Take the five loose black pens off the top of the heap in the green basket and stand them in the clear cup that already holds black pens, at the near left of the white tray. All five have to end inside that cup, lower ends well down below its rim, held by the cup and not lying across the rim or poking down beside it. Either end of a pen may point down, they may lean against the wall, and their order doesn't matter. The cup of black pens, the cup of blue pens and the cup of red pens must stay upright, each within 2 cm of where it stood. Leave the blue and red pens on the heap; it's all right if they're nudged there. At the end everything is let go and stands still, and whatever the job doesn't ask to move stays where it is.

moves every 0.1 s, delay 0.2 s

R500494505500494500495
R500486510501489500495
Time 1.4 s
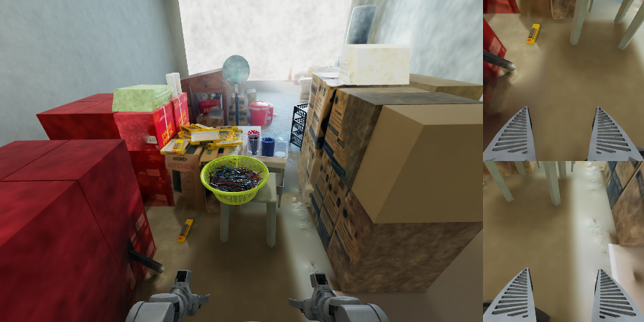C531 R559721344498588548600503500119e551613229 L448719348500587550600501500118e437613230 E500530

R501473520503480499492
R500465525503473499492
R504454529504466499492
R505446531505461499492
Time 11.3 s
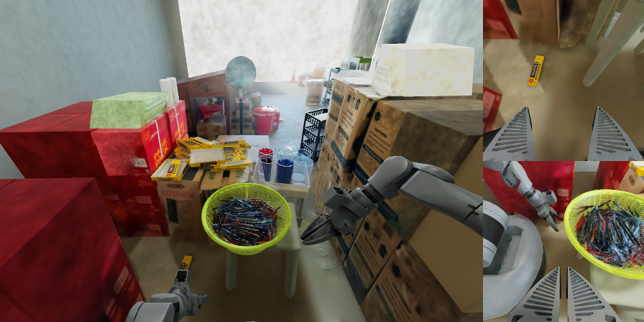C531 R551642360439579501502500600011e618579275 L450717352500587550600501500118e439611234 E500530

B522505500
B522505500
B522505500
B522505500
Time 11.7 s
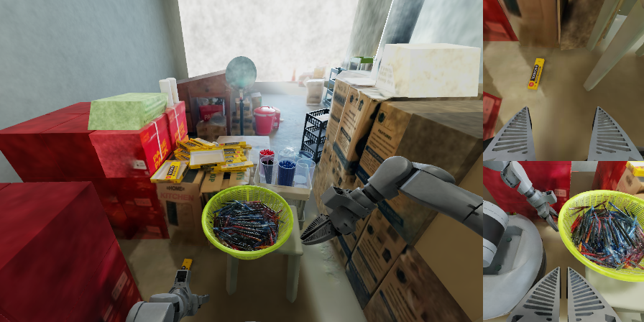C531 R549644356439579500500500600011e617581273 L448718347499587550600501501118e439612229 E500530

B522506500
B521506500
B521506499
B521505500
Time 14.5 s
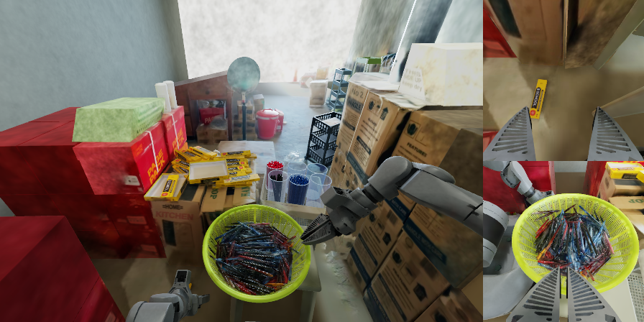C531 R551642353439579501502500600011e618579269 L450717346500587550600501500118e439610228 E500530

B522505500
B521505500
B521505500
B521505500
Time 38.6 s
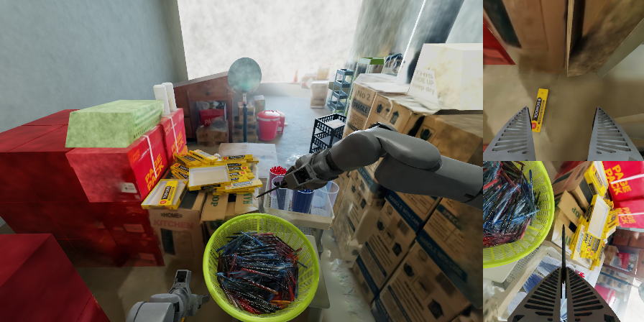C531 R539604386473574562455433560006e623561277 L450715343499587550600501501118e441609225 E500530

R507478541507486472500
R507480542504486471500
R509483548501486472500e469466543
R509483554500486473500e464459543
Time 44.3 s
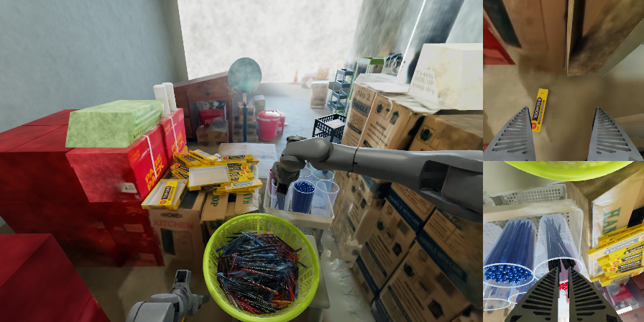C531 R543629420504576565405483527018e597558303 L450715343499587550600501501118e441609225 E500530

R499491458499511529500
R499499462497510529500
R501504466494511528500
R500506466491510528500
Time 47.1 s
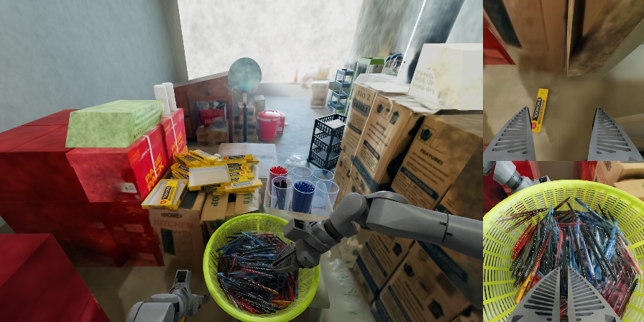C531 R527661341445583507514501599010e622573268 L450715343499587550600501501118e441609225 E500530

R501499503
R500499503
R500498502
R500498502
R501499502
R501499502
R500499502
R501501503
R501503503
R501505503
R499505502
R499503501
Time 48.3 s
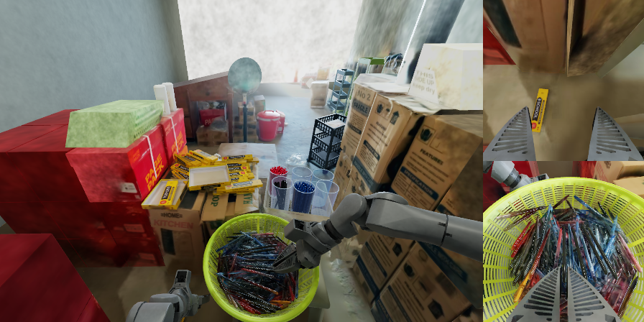C531 R528662341445583507514501599010e621573268 L450715343499587550600501501118e441609225 E500530

R498502500
hold
hold
hold
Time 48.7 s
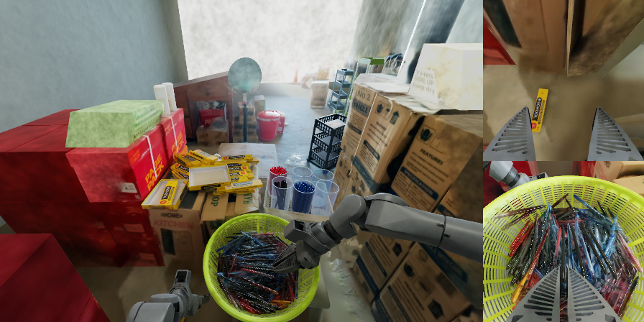C531 R527663342445583507514501599010e621573268 L450715343499587550600501501118e441609225 E500530

hold
hold
hold
R500502499
R500504499
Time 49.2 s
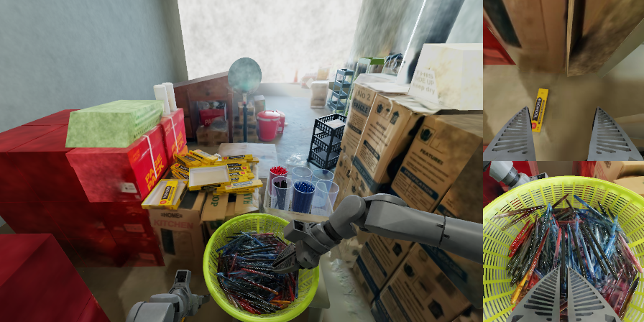C531 R527663342445583508514500599010e621574268 L450715343499587550600501501118e441609225 E500530

R500505499
R500504500
R500503500
R500503500
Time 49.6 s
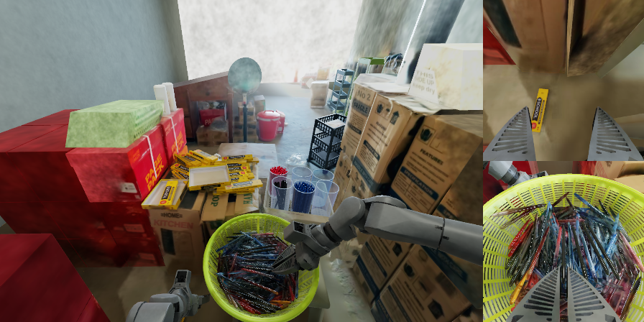C531 R527665341445583508514500599010e621574268 L450715343499587550600501501118e441609225 E500530

R500504500
R500504500
R500502500
R500502499
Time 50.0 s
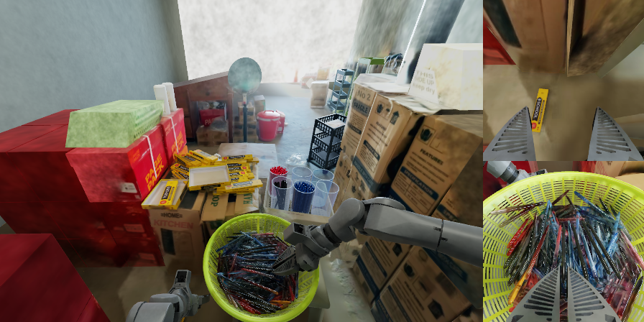C531 R527666341445583508514500599010e621574267 L450715343499587550600501501118e441609225 E500530

R500502499500500500495
R500502499500500500495
R500502498500500500495
R501502499500500500495
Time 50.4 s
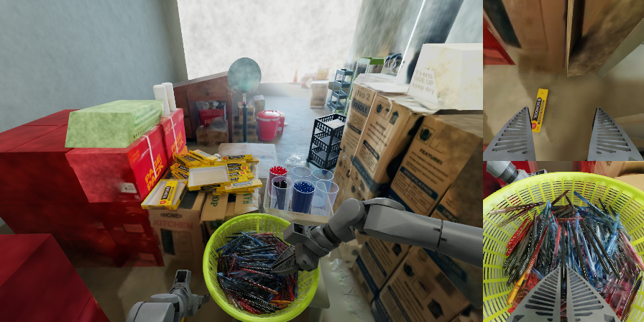C531 R527666342445583508514500599007e620575267 L450715343499587550600501501118e441609225 E500530

R501502499500500500495
R501502498499500500508
R501502498
R501502499
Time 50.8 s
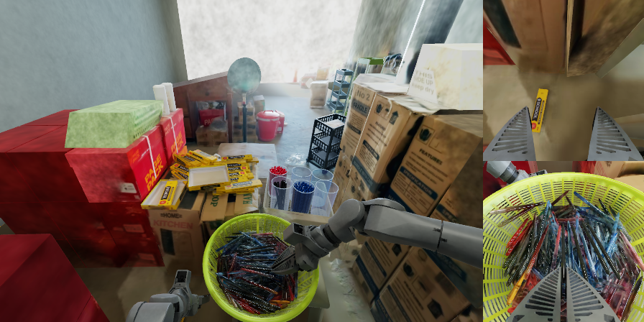C531 R527666342444583508514500599006e620575267 L450715343499587550600501501118e441609225 E500530

R501502499
R501502498
R501501498
R501502498
R501502498
R501502498
R501502498
R501501498
R501502498
R501502498
R501490499
R501479499
R502465503
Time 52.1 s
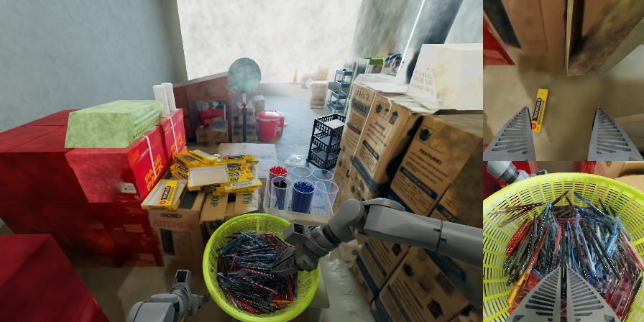C531 R527666342444583508514500599007e621574268 L450715343499587550600501501118e441609225 E500530

R503457508
R503471507
R502488504
R501497501
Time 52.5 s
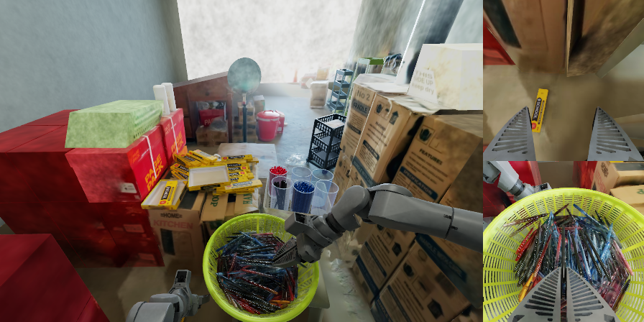C531 R527655342444583507513500599007e622571269 L450715343499587550600501501118e441609225 E500530

R500497501
R500498501
R500498501
R500498501
R500498501
R500498501
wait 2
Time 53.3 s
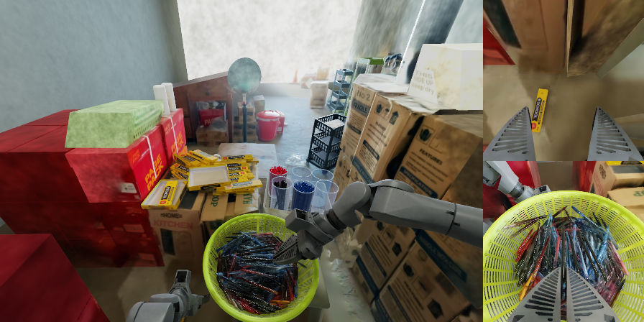C531 R527653343445583507514500599007e623570269 L450715343499587550600501501118e441609225 E500530

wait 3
R503488509
R505475518
R508459534505499500500
R508450543508497500500
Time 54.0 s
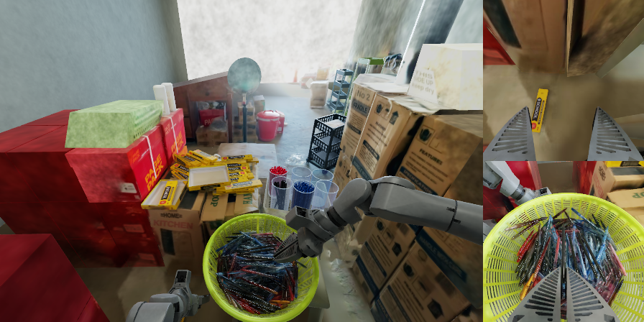C531 R528650344444583507514501599007e623569270 L450715343499587550600501501118e441609225 E500530

R510448548518492500500
R509449549527488499500
R510459539529486495500
R509466534529487493500
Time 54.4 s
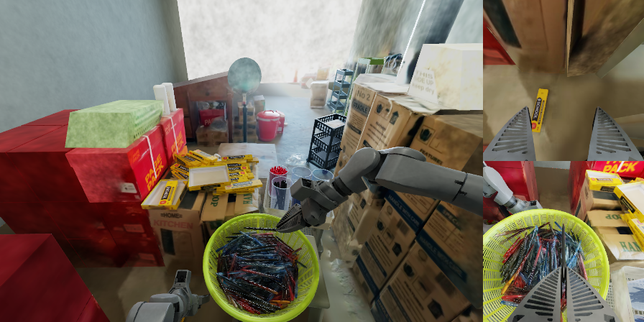C531 R531631360444581517506484599007e623563274 L450715343499587550600501501118e441609225 E500530

R507468532528487490500e506497491
R508470531527487486500e502500495
R506478527524488483500
R504477528523488481500
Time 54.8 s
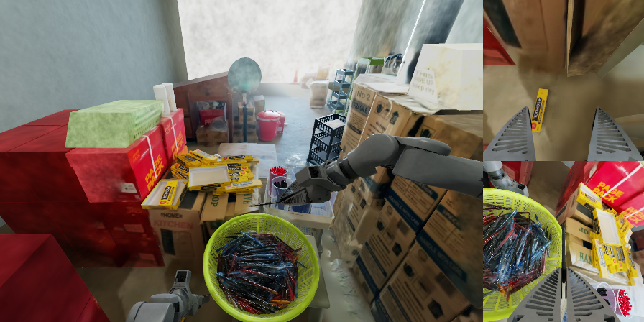C531 R536615376449576540485447583007e627559272 L450715343499587550600501501118e441609225 E500530

R504475530521488478500
R503475531518488476500
R502475533515488475500
R503475535513489473500
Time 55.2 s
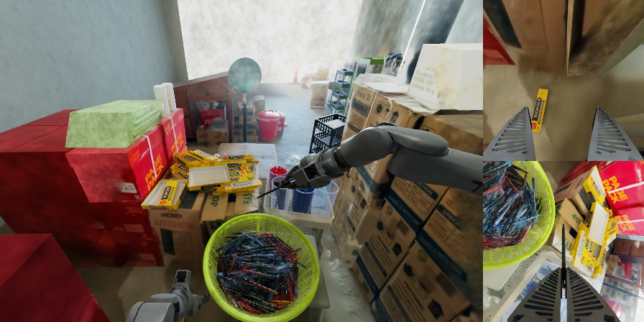C531 R540606388464574556456433560007e625559275 L450715343499587550600501501118e441609225 E500530

R504477537510488472500
R503477538508488471500
R505479544504488470500
R505481548501487470500
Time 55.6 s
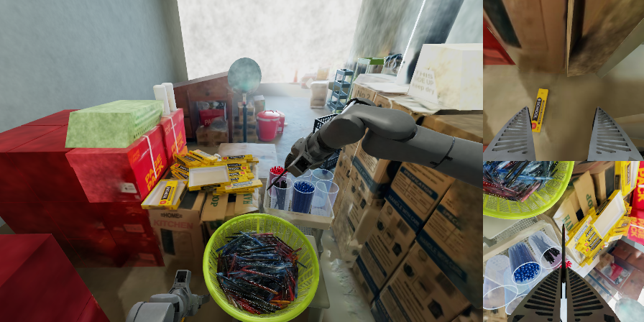C531 R544598402484575564425449541007e616556289 L450715343499587550600501501118e441609225 E500530

R506488551500489476500e458465541
R506496551499491482500e458467533
R505507540500495490500
R500520525500497495500
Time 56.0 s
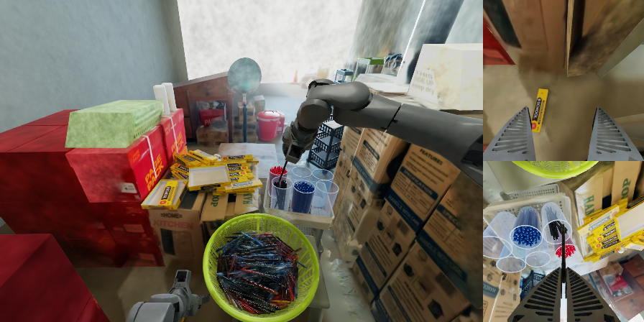C531 R548595420502578563406479529007e602547304 L450715343499587550600501501118e441609225 E500530

R497540508499499497500
R496551500
R495557497
R496558496e497520496
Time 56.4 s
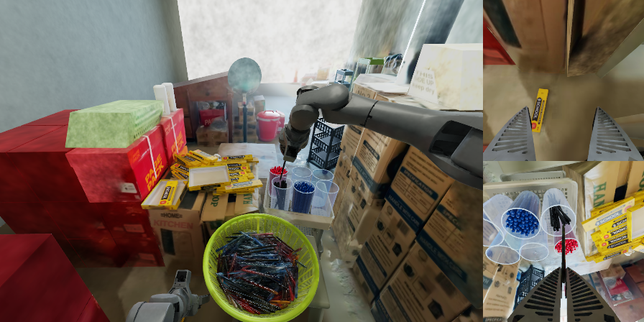C531 R548603429505577563404485525007e594546309 L450715343499587550600501501118e441609225 E500530

R495558496e495520496
R496552498
R496545497
R497540496
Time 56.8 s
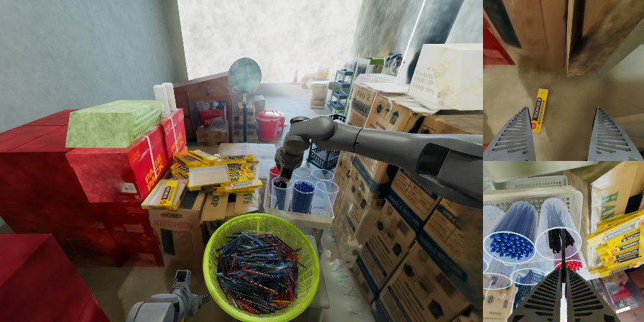C531 R546623428505577563404485526007e592553307 L450715343499587550600501501118e441609225 E500530

R498529497
R499523497
R500514499
R501509499
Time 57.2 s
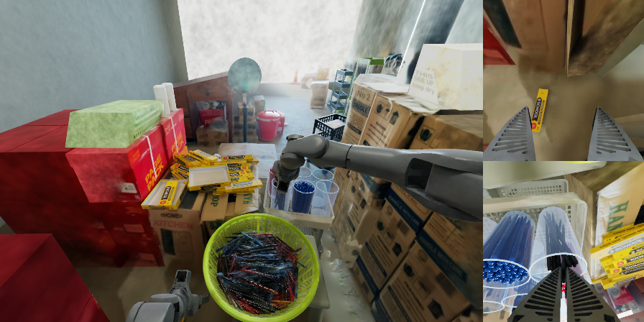C531 R544635428505578563404485526007e590559306 L450715343499587550600501501118e441609225 E500530

R501505499
R502505499
R502505499
R501505499
R501505499
R502505499
R502505499
R502505499
R502505499
R502505499
R501504499
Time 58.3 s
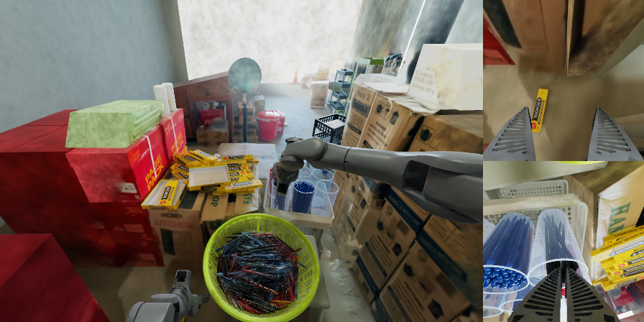C531 R544637428505578563404486526007e589560306 L450715343499587550600501501118e441609225 E500530

R500502499
hold
hold
hold
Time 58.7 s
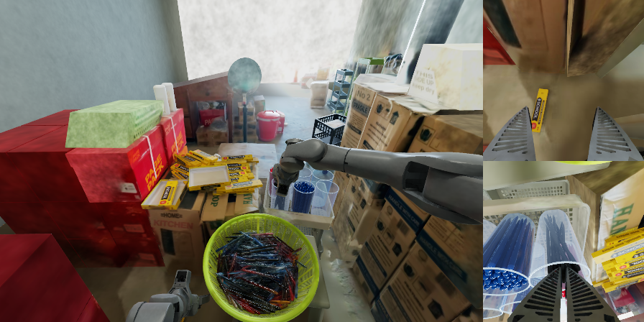C531 R545638427506578563404486526007e589560306 L450715343499587550600501501118e441609225 E500530

R500501500500500500514
R500501500500500500508
hold
hold
hold
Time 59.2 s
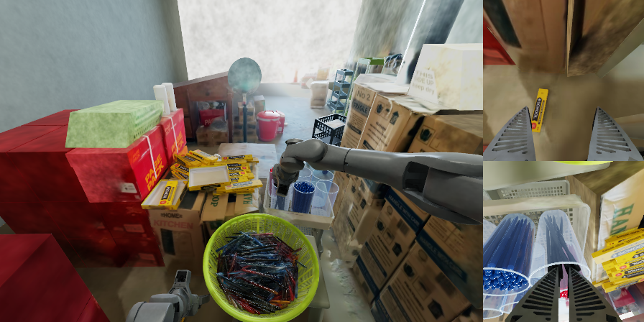C531 R545638427506578563404486526015e589560306 L450715343499587550600501501118e441609225 E500530

hold
R499490494
R498479488
R497465476498502504507
R495455467496504508507
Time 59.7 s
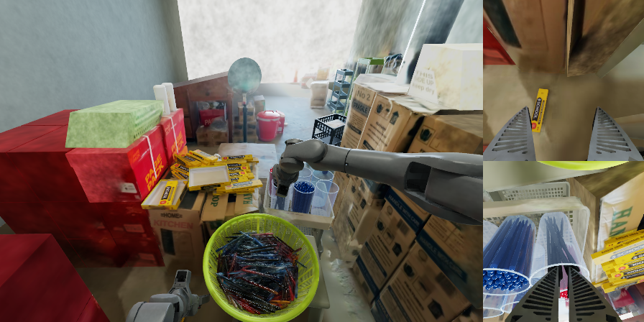C531 R544637425506578563404487525015e591559305 L450715343499587550600501501118e441609225 E500530

R496463461492510515505
R495474460488514521500
R496487462485517523500
R497497463484517522500e519493490
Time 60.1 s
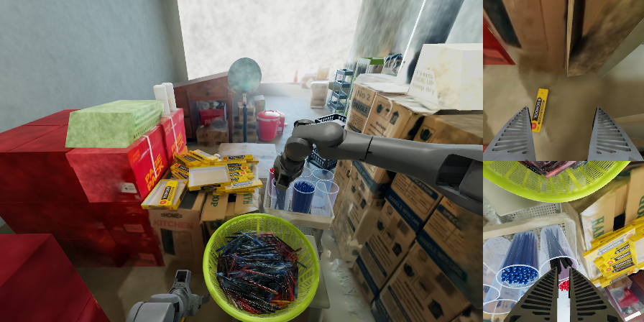C531 R541623411499583555410475535020e600555303 L450715343499587550600501501118e441609225 E500530

R496504465484518521500e518494490
R497503468485519520500
R496506469484519519500
R496512467482518518500
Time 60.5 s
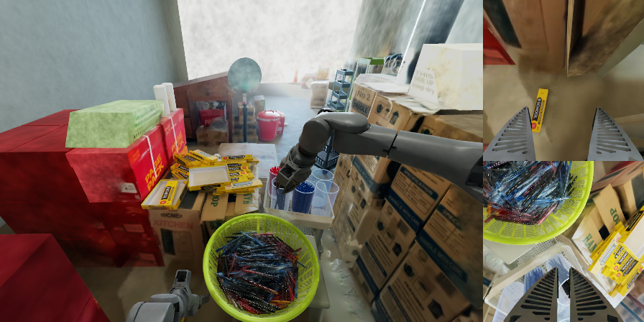C531 R538623396483591537432462562020e607554299 L450715343499587550600501501118e441609225 E500530

R495517466481518518500e511503490
R496519467480519517500e511502489
R499520471479520515495
R498520472479519515495
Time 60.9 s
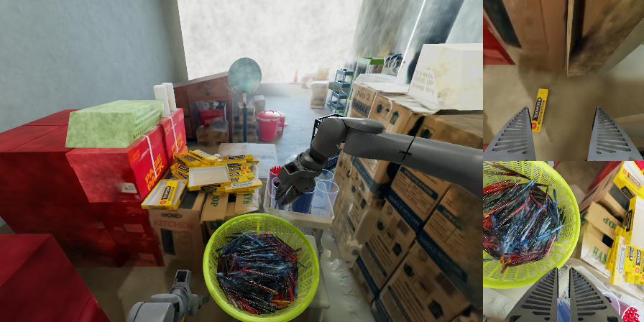C531 R535628382466592520460467586020e611557294 L450715343499587550600501501118e441609225 E500530

R496527468479518515492
R495534464478517514500
R495544460485512509500
R494550458492506505500e512516475
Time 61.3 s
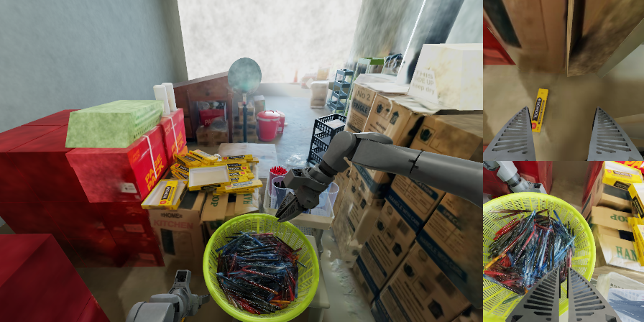C531 R532637369450586503489490599012e613561290 L450715343499587550600501501118e441609225 E500530

R494545463496502502500
R496536473
R495523485
R497518489
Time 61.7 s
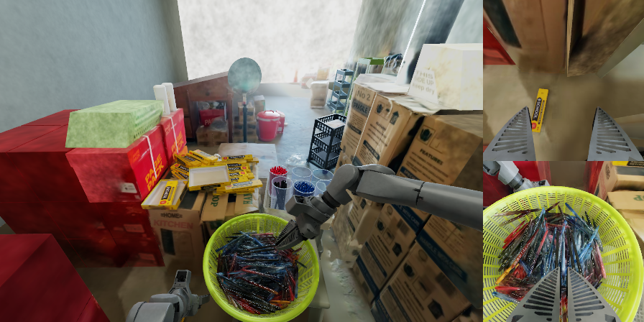C531 R531655355445584499498500600010e616567282 L450715343499587550600501501118e441609225 E500530

R498508495
R499502498
hold
R498499501
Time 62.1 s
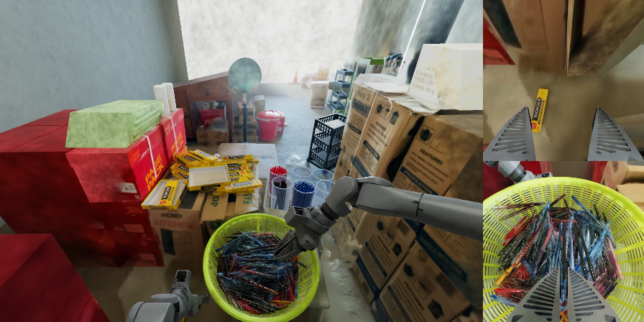C531 R530661351445583498498501600010e616570280 L450715343499587550600501501118e441609225 E500530

R498499501
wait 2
R497504501
R494510501
R495511499
R497508498
R499506499
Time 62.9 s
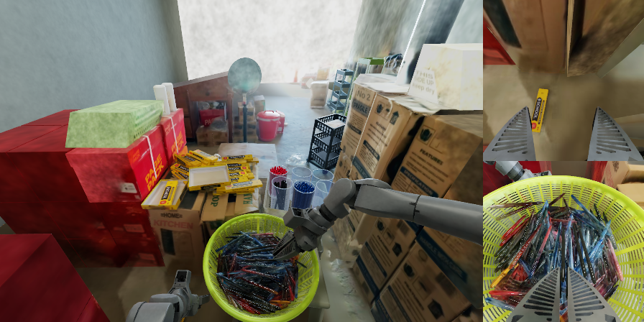C531 R529663352445583499498500600010e615571280 L450715343499587550600501501118e441609225 E500530

R499505500
R499505500
R499504500
R500503499
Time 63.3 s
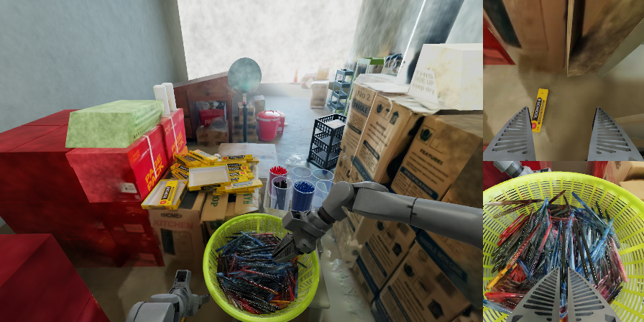C531 R529665352445583499498500600010e614572280 L450715343499587550600501501118e441609225 E500530

R500502499
R500502499500500500495
R500502499500501500495
R501502499500500500495
